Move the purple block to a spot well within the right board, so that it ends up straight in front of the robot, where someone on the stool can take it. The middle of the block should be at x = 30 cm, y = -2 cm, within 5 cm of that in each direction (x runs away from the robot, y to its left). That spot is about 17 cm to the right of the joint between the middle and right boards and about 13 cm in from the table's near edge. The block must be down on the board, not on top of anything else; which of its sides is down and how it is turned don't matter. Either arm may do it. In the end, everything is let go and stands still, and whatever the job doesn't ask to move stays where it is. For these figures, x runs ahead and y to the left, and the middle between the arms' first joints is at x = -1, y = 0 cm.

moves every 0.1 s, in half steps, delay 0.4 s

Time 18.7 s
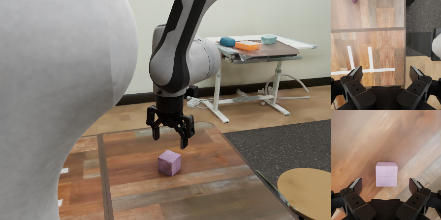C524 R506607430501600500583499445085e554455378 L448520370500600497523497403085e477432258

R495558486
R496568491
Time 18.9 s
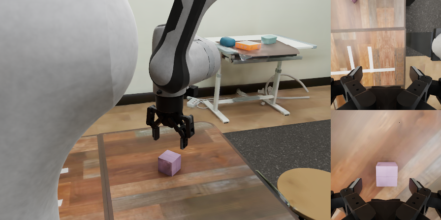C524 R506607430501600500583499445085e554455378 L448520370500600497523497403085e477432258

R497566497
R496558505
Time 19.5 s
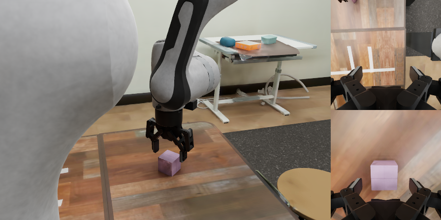C524 R506617427501600499583498445085e550462381 L448520370500600497523497403085e477432258

R498520506
R498520506
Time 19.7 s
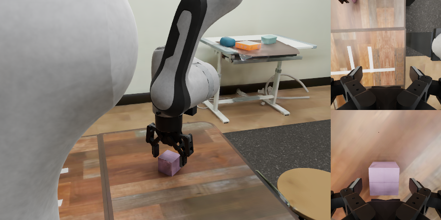C524 R506621427501600499583498445085e549465382 L448520370500600497523497403085e477432258

R498520506
R498516506501500502460
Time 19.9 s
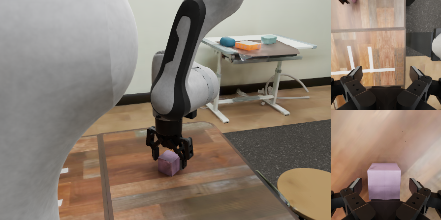C524 R506623427501600499583498445085e548467383 L448520370500600497523497403085e477432258

R498514506501500502460
R499508504502500501460
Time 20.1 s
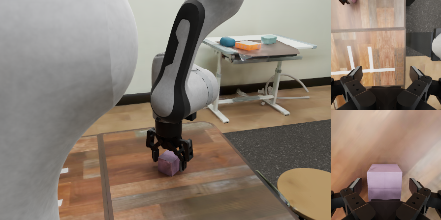C524 R506625427501600499583498445085e548468384 L448520370500600497523497403085e477432258

R499504504502500501460
R501502502500500500460
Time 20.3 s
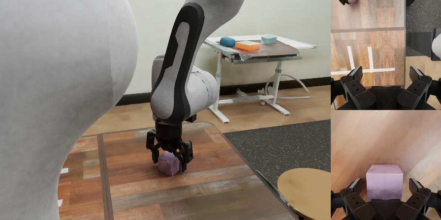C524 R506626427501600499583498445084e547469384 L448520370500600497523497403085e477432258

R509500498500502500460
R511498499500502500460
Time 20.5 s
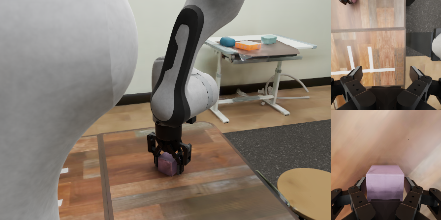C524 R505627427501600499583499445060e547470385 L448520370500600497523497403085e477432258

R511498499500502500460
R511498499
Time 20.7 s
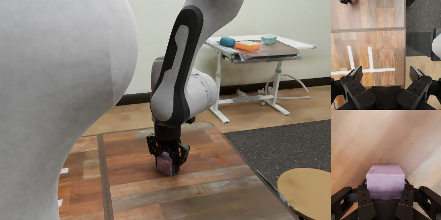C524 R505627428500600500583500445046e547470385 L448520370500600497523497403085e477432258

R511498499
R511498499
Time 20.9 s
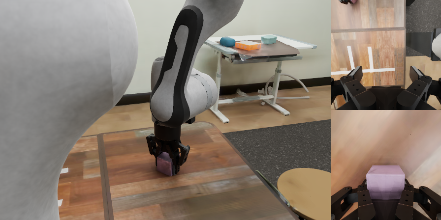C524 R505627428500600500583500445046e547470385 L448520370500600497523497403085e477432258

R511498499
R510480494
R509460488
R512436464
R513414439
R514410402
R517414372
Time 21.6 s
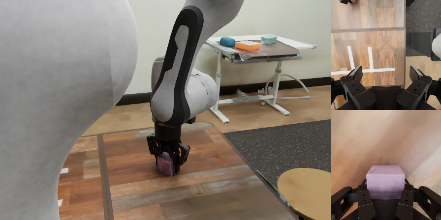C524 R505627428500600500583500444046e547470384 L448520370500600497523497403085e477432258

R516434351
R521452342
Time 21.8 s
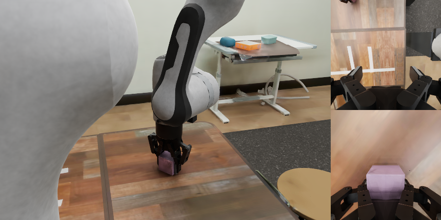C524 R506625427501600500583500444046e547467383 L448520370500600497523497403085e477432258

R524478345
R528498352
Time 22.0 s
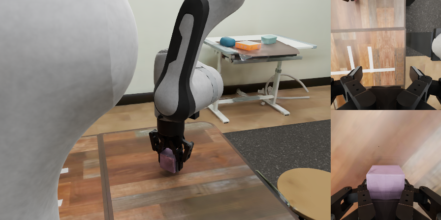C524 R507620422500600500583500444046e548462380 L448520370500600497523497403085e477432258

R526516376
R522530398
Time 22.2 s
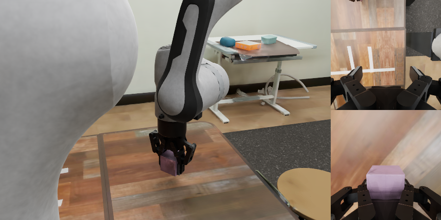C524 R508616412500600500583500444046e548457376 L448520370500600497523497403085e477432258

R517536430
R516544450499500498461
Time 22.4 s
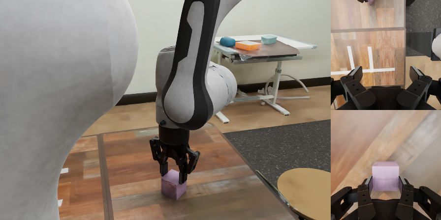C524 R509616400500600499583500444046e546454371 L448520370500600497523497403085e477432258

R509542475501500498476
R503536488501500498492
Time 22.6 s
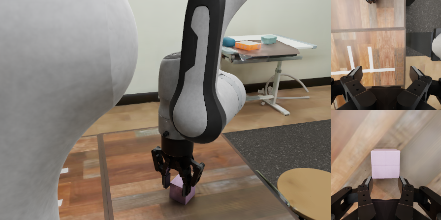C524 R510617391499600500583500444043e543454368 L448520370500600497523497403085e477432258

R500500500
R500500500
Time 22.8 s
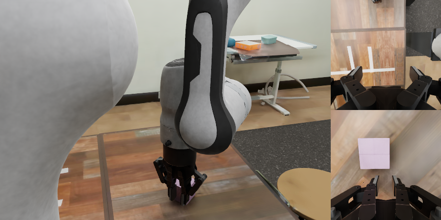C524 R512619385500600500583500445017e540455366 L448520370500600497523497403085e477432258

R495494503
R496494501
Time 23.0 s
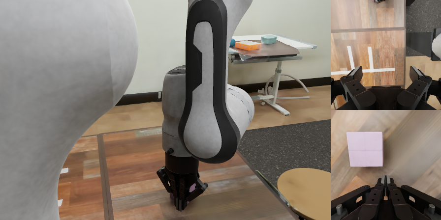C524 R513622383501600499583499445001e538457366 L448520370500600497523497403085e477432258

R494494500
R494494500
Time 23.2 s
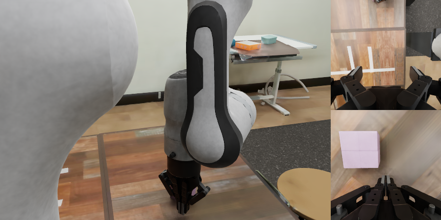C524 R514623382501600499583499445001e537458366 L448520370500600497523497403085e477432258

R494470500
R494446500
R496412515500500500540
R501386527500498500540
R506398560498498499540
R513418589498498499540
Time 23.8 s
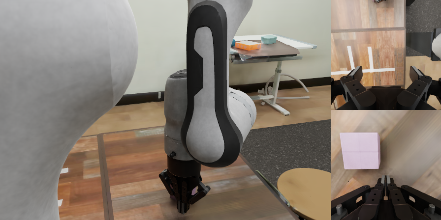C524 R514623383501600500583499445001e537458366 L448520370500600497523497403085e477432258

R517450583496496499540
R514478568496496499540
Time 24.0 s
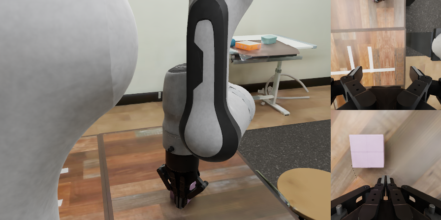C524 R512619385500600501583500444009e539455365 L448520370500600497523497403085e477432258

R505496536497494497530
R494504513497494497516
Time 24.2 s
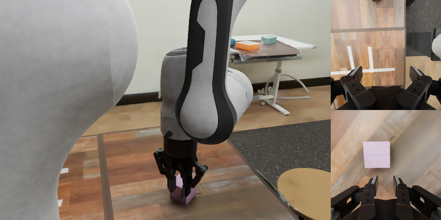C524 R511611389500600501583501444036e545449363 L448520370500600497523497403085e477432258

R490506497495494496500
R491506495495494496500
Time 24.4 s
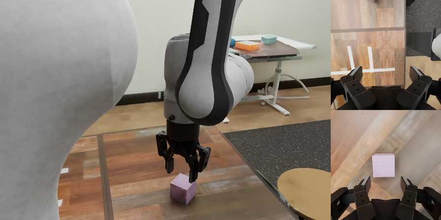C524 R513607396499600502582502443062e550446365 L448520370500600497523497403085e477432258

R492506498497494497500
R494506500497494497500
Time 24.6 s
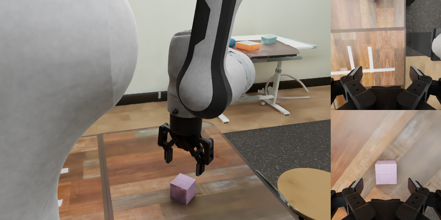C524 R515606400499600502582502443083e552446366 L448520370500600497523497403085e477432258

R493504502496494499500
R495504503
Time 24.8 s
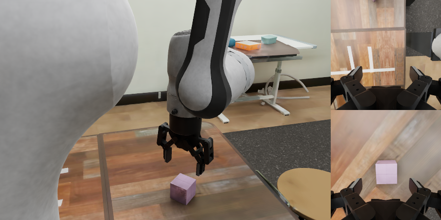C524 R514606399499600502582502443085e552446366 L448520370500600497523497403085e477432258

R499504504
R503504503
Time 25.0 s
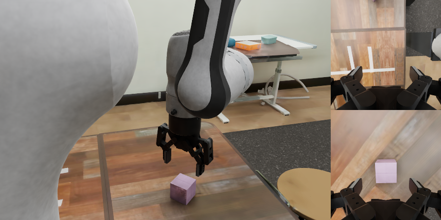C524 R514606399500600501583501444085e552446366 L448520370500600497523497403085e477432258

R504502501
hold
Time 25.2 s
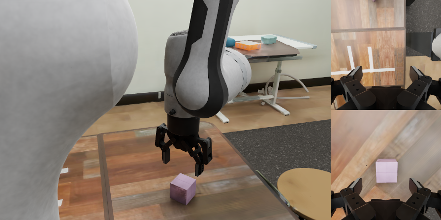C524 R513606399500600500583500445085e552446366 L448520370500600497523497403085e477432258

hold
hold
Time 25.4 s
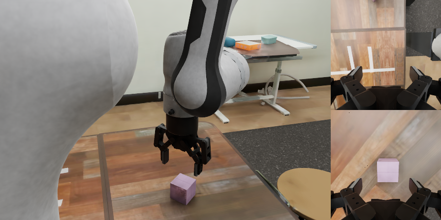C524 R513607399500600500584500446085e552446367 L448520370500600497523497403085e477432258

hold
hold
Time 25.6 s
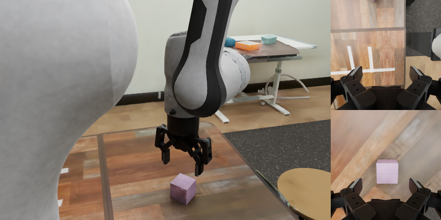C524 R514607399500600499584499446085e552447367 L448520370500600497523497403085e477432258

hold
hold
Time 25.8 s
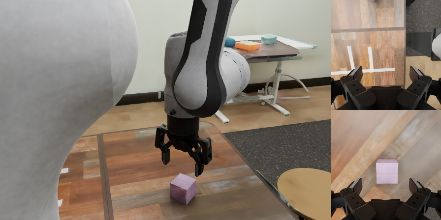C524 R514607399500600499584499446085e552447367 L448520370500600497523497403085e477432258

R502526499
R504550499
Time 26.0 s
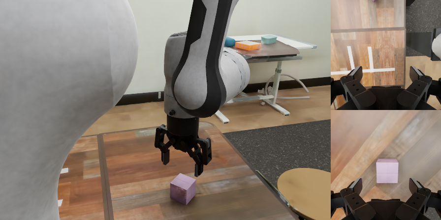C524 R513607399500600499584499446085e552447367 L448520370500600497523497403085e477432258

R504554499
R504566501
R499568504
R496564505
R494556507
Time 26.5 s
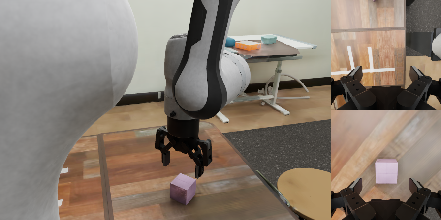C524 R514609399500600499584499446085e552448368 L448520370500600497523497403085e477432258

R494542507
R493534509
